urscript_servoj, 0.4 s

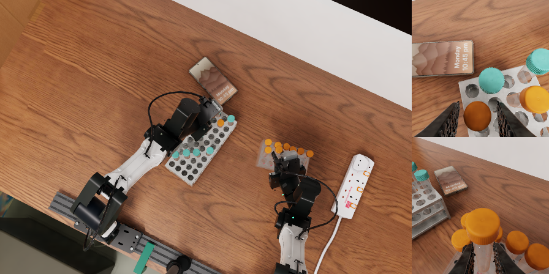R joints 6 98 42 28 -33 -15, 424 -116 134, 69 61 -39, 66 -75 -1, 15. L joints -14 100 61 -7 9 9, 445 122 130, 64 -28 -71, -42 -91 -2, 32. Camera 159 -11 1470, 16 8 -98, 44 -90 0
servoj([0.0969, 1.7113, 0.7342, 0.4935, -0.5752, -0.2689]) # right
rq_move(213) # right
servoj([-0.2471, 1.7392, 1.0725, -0.1306, 0.1519, 0.1582]) # left
rq_move(162) # left

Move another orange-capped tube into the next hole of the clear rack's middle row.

servoj([0.0938, 1.7118, 0.7458, 0.4773, -0.5959, -0.2950]) # right
rq_move(228) # right
servoj([-0.2471, 1.7399, 1.0725, -0.1285, 0.1517, 0.1582]) # left
